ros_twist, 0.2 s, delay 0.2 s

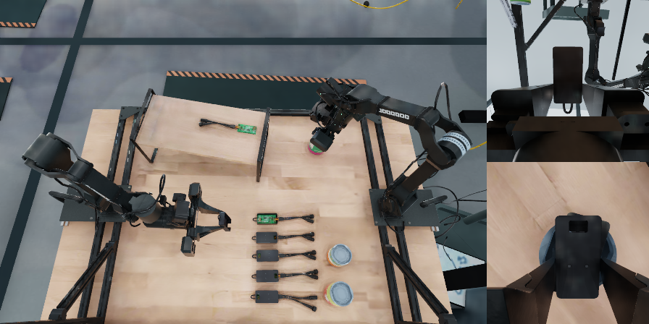R 236 -250 100, 10 13 -99, 81 -59 0, 34. L -93 86 213, -4 -100 2, 100 -4 -4, 35. Camera -301 31 1027, 42 0 -91, 1 -100 1

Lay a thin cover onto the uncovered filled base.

right_twist: {linear: {x: 0.000, y: 0.000, z: 0.000}, angular: {x: 0.00, y: 0.00, z: 0.00}}
right_gripper: {position: 0.000}
left_twist: {linear: {x: 0.000, y: 0.000, z: 0.000}, angular: {x: 0.00, y: 0.00, z: 0.00}}
left_gripper: {position: 0.000}
